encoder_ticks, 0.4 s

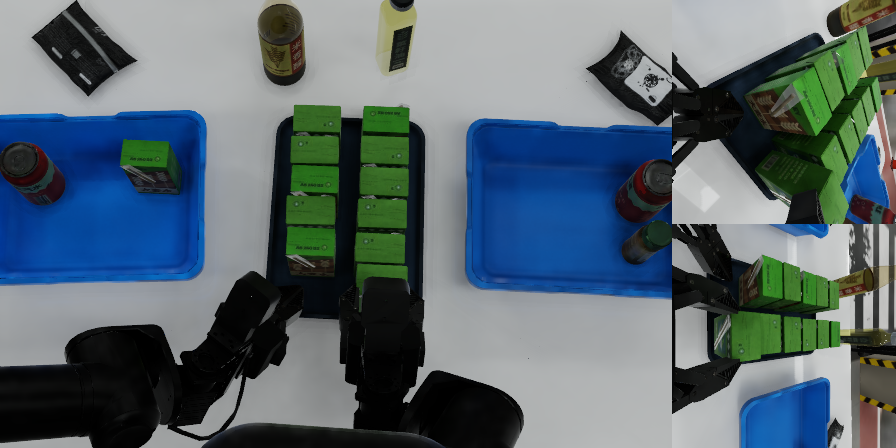R joints 7 -22 39 -122 -53 38 -65, 362 -60 109, 70 -1 -71, -2 -100 0, 55. L joints -48 45 -111 -98 67 -3 33, 374 51 20, 58 -43 -69, -59 -81 1, 0. Camera 134 -10 1176, 28 1 -96, 3 -100 0
2124,1801,2493,660,1450,2477,1305,55,1500,2565,788,930,2806,2009,2428,0

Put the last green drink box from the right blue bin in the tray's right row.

2114,1808,2502,711,1474,2446,1340,45,1502,2564,785,934,2811,2018,2427,0
